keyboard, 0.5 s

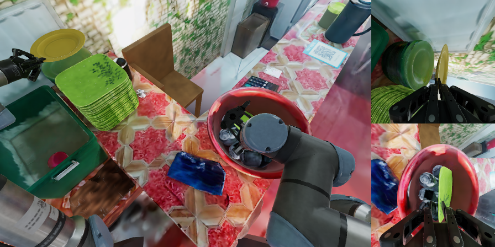R 227 570 257, 25 90 36, 71 -42 56, 30. L -605 502 592, 28 38 88, 5 -92 38, 5. Camera 765, 0 87 49, 100 0 0

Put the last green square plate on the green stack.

R> x1 L> f1 s1 x4
